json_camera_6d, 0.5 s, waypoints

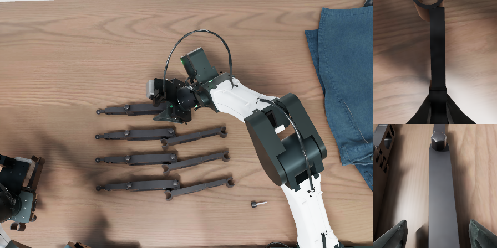R -76 -39 957, -77 26 58, -3 -93 37, 52. L -369 166 835, 5 -2 100, 98 18 -4, 11. Camera 907, -2 -34 -94
{"right": {"position": [-0.076, -0.039, 0.957], "rotation": [-0.635, -0.263, -0.726, -0.033, -0.930, 0.366], "gripper": 0.052}, "left": {"position": [-0.369, 0.166, 0.835], "rotation": [0.179, -0.984, -0.025, 0.983, 0.180, -0.044], "gripper": 0.011}}

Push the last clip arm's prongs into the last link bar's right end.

{"right": {"position": [-0.071, -0.075, 0.887], "rotation": [-0.591, -0.215, -0.778, -0.034, -0.957, 0.290], "gripper": 0.052}, "left": {"position": [-0.317, 0.121, 0.816], "rotation": [0.363, -0.930, -0.051, 0.924, 0.367, -0.109], "gripper": 0.000}}
